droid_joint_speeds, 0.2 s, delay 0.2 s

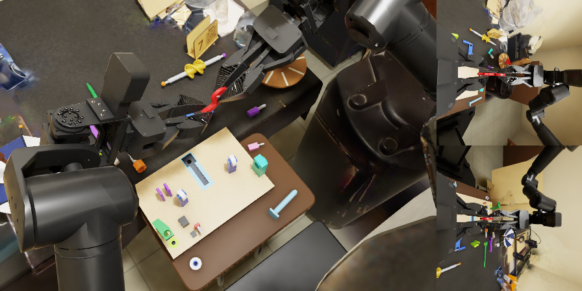R joints -23 -28 18 -120 -3 45 81, 408 -17 270, -1 87 -50, 100 1 0, 7. L joints -20 27 -17 -119 -3 46 -81, 411 18 243, 1 -86 -52, -100 -2 0, 16. Camera 134 182 787, 35 -24 -91, -58 -82 0

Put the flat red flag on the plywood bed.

[0.00, 0.00, 0.00, 0.00, 0.00, 0.00, 0.00, 1.00, 0.00, 0.18, 0.27, -0.09, 0.13, 0.03, -0.23, 0.81]
